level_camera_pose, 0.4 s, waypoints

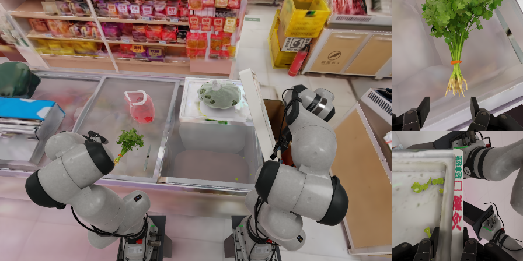R 361 870 431, -47 76 -44, -35 -62 -70, 37. L -551 1087 536, 13 97 23, 87 0 -50, 61. Camera 1255, 0 83 55, 100 1 0
R590718358453576456465438430037 L362772384513597523587500450061

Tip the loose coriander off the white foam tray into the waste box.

R579720354467582454462444426000 L362772384513597523587500450062
